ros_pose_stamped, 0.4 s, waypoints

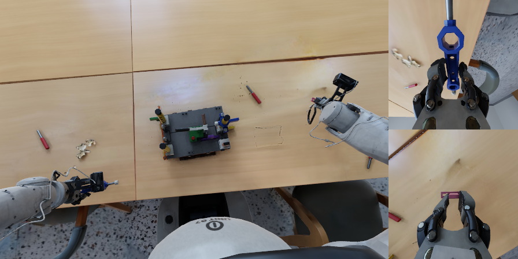R 479 -540 94, 50 -37 -78, -59 -81 1, 23. L 210 463 84, 1 -7 -100, -99 -11 0, 28. Camera 238 32 909, 20 -2 -98, -9 -100 0
right_pose: {position: {x: 0.4785, y: -0.5402, z: 0.0941}, orientation: {x: 0.898, y: -0.289, z: 0.313, w: 0.107}}
right_gripper: {position: 0.0227}
left_pose: {position: {x: 0.2102, y: 0.4629, z: 0.0842}, orientation: {x: 0.743, y: -0.668, z: 0.028, w: 0.025}}
left_gripper: {position: 0.0284}

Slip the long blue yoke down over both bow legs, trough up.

right_pose: {position: {x: 0.5381, y: -0.4125, z: 0.1260}, orientation: {x: 0.941, y: -0.073, z: 0.328, w: 0.029}}
right_gripper: {position: 0.0000}
left_pose: {position: {x: 0.2669, y: 0.3669, z: 0.1432}, orientation: {x: 0.568, y: -0.822, z: 0.022, w: 0.027}}
left_gripper: {position: 0.0000}
